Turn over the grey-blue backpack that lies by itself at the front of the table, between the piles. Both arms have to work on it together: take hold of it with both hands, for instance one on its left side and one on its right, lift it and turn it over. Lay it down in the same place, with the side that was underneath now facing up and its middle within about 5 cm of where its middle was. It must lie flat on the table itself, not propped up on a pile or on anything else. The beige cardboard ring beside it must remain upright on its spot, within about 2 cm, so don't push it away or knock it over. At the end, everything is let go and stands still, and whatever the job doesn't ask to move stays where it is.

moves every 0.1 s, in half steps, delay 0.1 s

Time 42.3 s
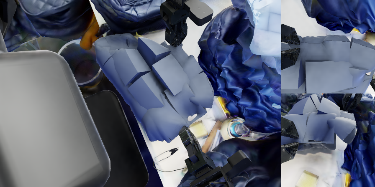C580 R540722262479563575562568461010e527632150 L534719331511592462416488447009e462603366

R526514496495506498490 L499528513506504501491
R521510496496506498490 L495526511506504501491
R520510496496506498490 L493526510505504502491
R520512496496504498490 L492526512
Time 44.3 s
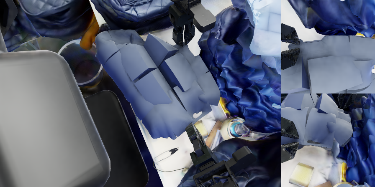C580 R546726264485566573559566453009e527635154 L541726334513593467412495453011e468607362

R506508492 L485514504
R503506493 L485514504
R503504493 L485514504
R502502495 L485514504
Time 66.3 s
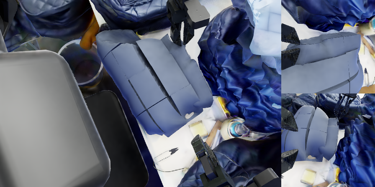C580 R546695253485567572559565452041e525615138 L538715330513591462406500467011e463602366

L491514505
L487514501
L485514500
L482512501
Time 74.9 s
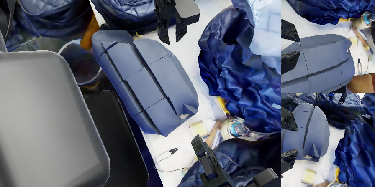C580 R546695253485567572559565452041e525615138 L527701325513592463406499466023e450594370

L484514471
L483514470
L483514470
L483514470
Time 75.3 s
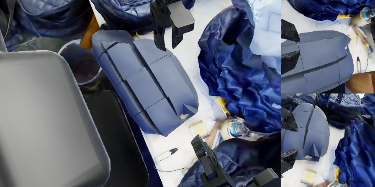C580 R546695253485567572559565452041e525615138 L524704321513592463406499466023e451595370

L485514469
L484516471
L484518473
L485520474
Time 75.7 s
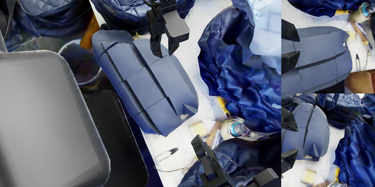C580 R546695253485567572559565452041e525615138 L522707316513592463406499466023e452596370

L487518475
L486516476
L487514479
L488514482
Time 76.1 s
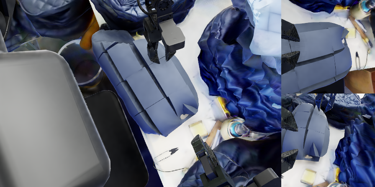C580 R546695253485567572559565452041e525615138 L520710312513592463406499466023e453598369

L491512485
L492512488
L494512489
L494512489
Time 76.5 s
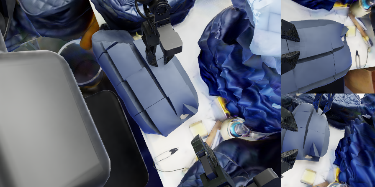C580 R546695253485567572559565452041e525615138 L519712311513592462406499466023e454599369

L494512489
L495512491
L495512491
L497510492
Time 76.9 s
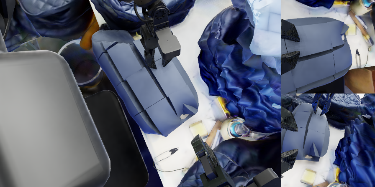C580 R546695253485567572559565452041e525615138 L518714309512592463406499466023e455600369

L497510492
L497510492
L496510494
L498512495
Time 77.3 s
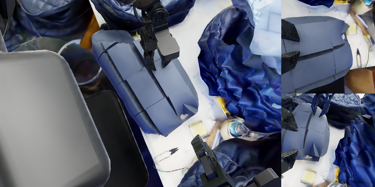C580 R546695253485567572559565452041e525615138 L518715309512592462406499466023e455601369

L500512496
L498508495
L498508495
L500510496
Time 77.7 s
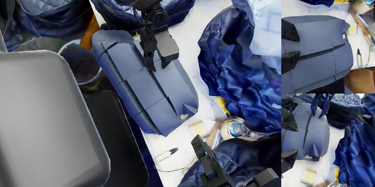C580 R546695253485567572559565452041e525615138 L518717309513592462406499466023e456601368

L500508496
L497506497
L496506498
L496504498
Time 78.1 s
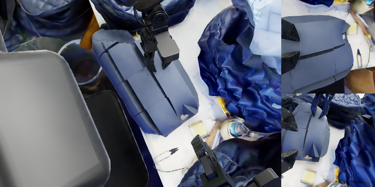C580 R546695253485567572559565452041e525615138 L518717308513592462406499466023e456602368

L495504498
L495504498
L495504498
L495504498
L495504498
L499506493
L503508488
L505508485
L503506484
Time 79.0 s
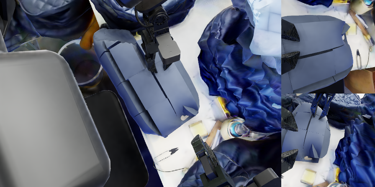C580 R546695253485567572559565452041e525615138 L520718307513592462406499466023e458602368

L503506484
L504506486
L503506488
L502506490
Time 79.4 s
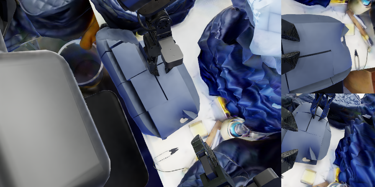C580 R546695253485567572559565452041e525615138 L521718305513592462406499466023e460603367

L502506490
L502506490
L503504488
L501504487
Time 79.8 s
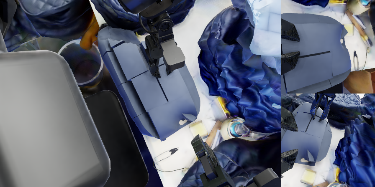C580 R546695253485567572559565452041e525615138 L522718303513592462406499466023e462603366

L503504488
L503504488
L505502489
L504502491
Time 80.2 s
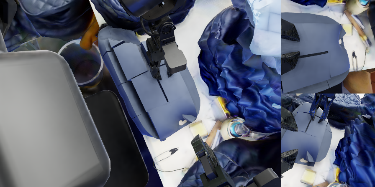C580 R546695253485567572559565452041e525615138 L523719302512592462406499466023e463604365

L504502491
L504502491
L501500494
L500500496
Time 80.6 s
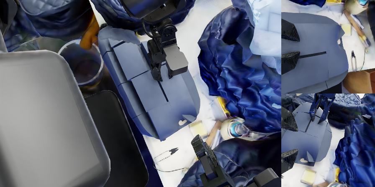C580 R546695253485567572559565452041e525615138 L524719301512592462406499466023e464604365

hold
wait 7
L496486500
L488470501
L481472503
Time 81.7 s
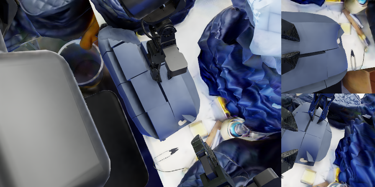C580 R546695253485567572559565452041e525615138 L522716300512592462406498466023e463603365

L477484503
L473492501
L475492502
L483492503
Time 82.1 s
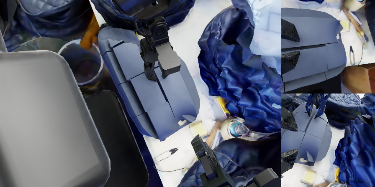C580 R546695253485567572559565452041e525615138 L517714299512592462406498467023e459601367

L484498502
L484504502
L480506500
L479506502
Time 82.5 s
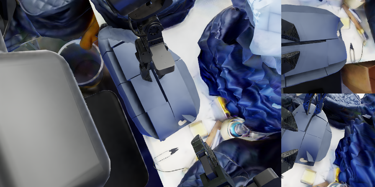C580 R546695253485567572559565452041e525615138 L514714299512592462406499466023e457601368

L480504500
L482504501
L485504500
L488506501
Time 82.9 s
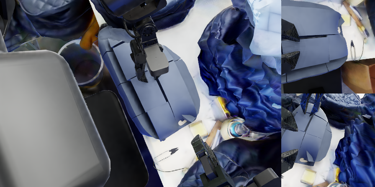C580 R546695253485567572559565452041e525615138 L511714299512592462406499466023e455601368

L490506502
L490508502
L490508502
L489508500
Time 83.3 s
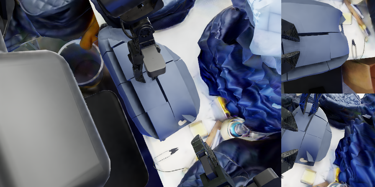C580 R546695253485567572559565452041e525615138 L509716299512592462406499466023e455602369

L491508500
L489508500
L488510501
L488508501
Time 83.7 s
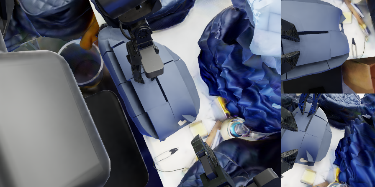C580 R546695253485567572559565452041e525615138 L508717298513592462406499467023e454603369

L488510501
L490512502
L492514503
L494512504
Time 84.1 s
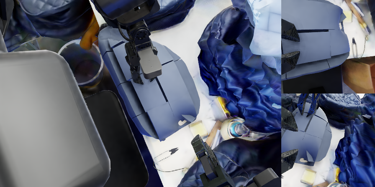C580 R546695253485567572559565452041e525615138 L508718298513592462406499466023e454603369

L494508504
L492506503
L494506504
L494506504
L495504502
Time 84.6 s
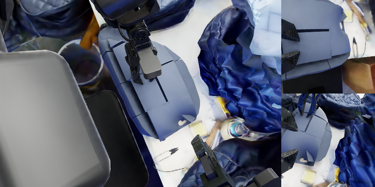C580 R546695253485567572559565452041e525615138 L508718298513592462406499466023e454603368

L497504503
L497502503
hold
hold
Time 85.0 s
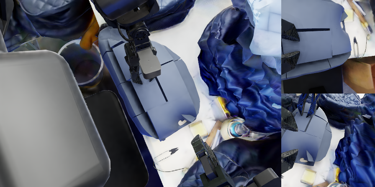C580 R546695253485567572559565452041e525615138 L507719298512592462406499466023e455604368

L500500500
L501502498
L502502496
L505502494
L507500490
L508498486
L509498491
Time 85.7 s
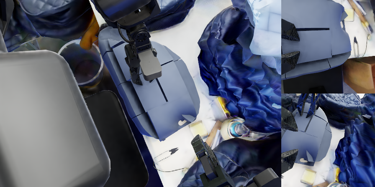C580 R546695253485567572559565452041e525615138 L507719297512592462406498466024e456604368

L510498492
L511498490
L511498490
L511498490
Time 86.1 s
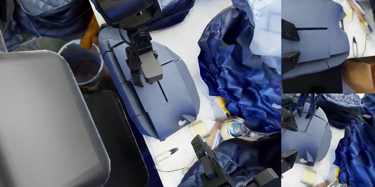C580 R546695253485567572559565452041e525615138 L508720296511592462406498466024e457604367

L511498490
L511498490
L513498490
L513498490
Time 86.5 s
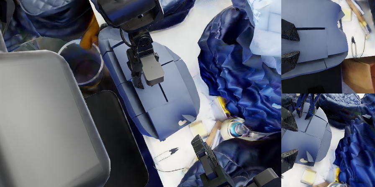C580 R546695253485567572559565452041e525615138 L509720294511592462406498466024e459605367

L512496492
L510496492
L513498490
L512498492
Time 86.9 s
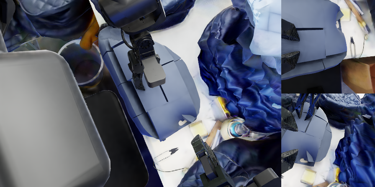C580 R546695253485567572559565452041e525615138 L510720293511592462406498466024e460605366

L509498495
L508496497
L508496497
L508498497
L508498497
L500500500
hold
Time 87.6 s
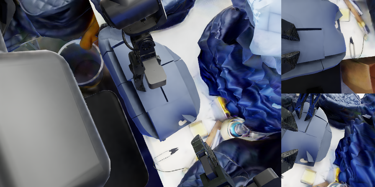C580 R546695253485567572559565452041e525615138 L510720292512592462406498466024e461606366

hold
hold
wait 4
L500486504499500502485
L500472509499500502485
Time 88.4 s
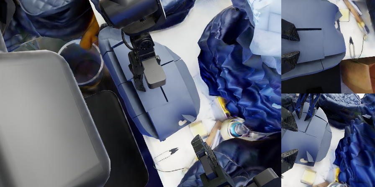C580 R546695253485567572559565452041e525615138 L509719293511592462406497466016e459604367

L503454537505500502489
L507442558507500503500
L514456552
L514478537503500497500
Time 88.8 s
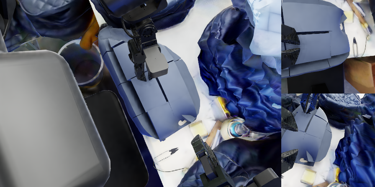C580 R546695253485567572559565452041e525615138 L509711302509593465406496466008e455600369

L507490527
L507490527502500501500
L508490530
L511490529
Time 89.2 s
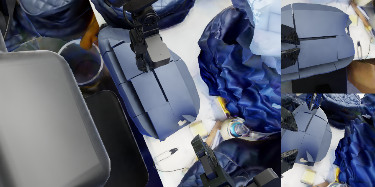C580 R546695253485567572559565452041e525615138 L510710307508594466406496466008e452597370

L509490528503500499500
L508490530
L508492521
L508496521502500501500
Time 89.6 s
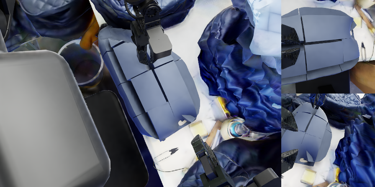C580 R546695253485567572559565452041e525615138 L510709313507594468406496466008e449596370

L506496525
L508496530
L508496530503498499500
L508496530
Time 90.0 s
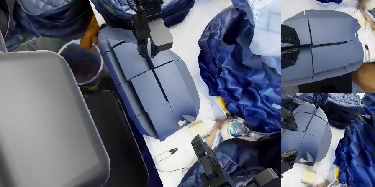C580 R546695253485567572559565452041e525615138 L510709318507595469406496466008e447595371

L507496529502500501500
L506496531
L508496530503500499500
L508496521
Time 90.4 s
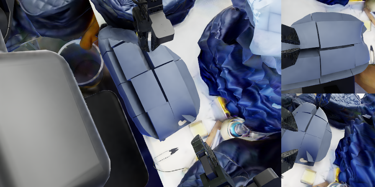C580 R546695253485567572559565452041e525615138 L511709324506595470406496466008e446595371

L505498518
L503502523502500501500
L503506528
L506504527502502501500
